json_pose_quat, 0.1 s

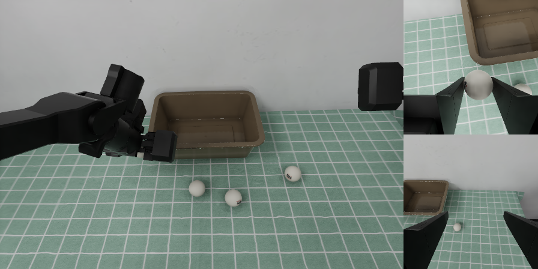R 353 -286 306, 76 3 -65, 3 -100 -2, 86. L 398 163 122, 49 -8 -87, -16 -99 -1, 37. Camera 25 15 559, 69 2 -73, -1 -100 -3
{"right": {"position": [0.353, -0.286, 0.306], "rotation": [0.013, -0.908, -0.010, -0.419], "gripper": 0.086}, "left": {"position": [0.398, 0.163, 0.122], "rotation": [0.018, 0.963, -0.080, 0.257], "gripper": 0.037}}

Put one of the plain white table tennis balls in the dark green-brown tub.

{"left": {"position": [0.437, 0.119, 0.149], "rotation": [-0.004, 0.964, -0.076, 0.255], "gripper": 0.032}}
